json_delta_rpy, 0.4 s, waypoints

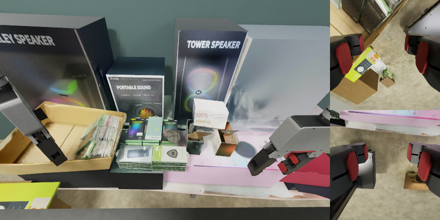R 389 -423 256, 2 1 -100, 3 -100 -1, 106. L 451 429 294, -3 -1 -100, -70 -71 2, 106. Base. Camera 133 1 803, 74 -2 -67, -1 -100 2

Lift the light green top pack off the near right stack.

{"right": {"position": {"x": 0.2, "y": -0.1, "z": 0.0}}, "left": {"position": {"x": 0.5, "y": -0.2, "z": -0.1}, "rotation": {"roll": 0.0, "pitch": -0.1, "yaw": 0.0}}, "base": {"forward": 15.4, "left": -12.1, "turn_left": 0.1}}
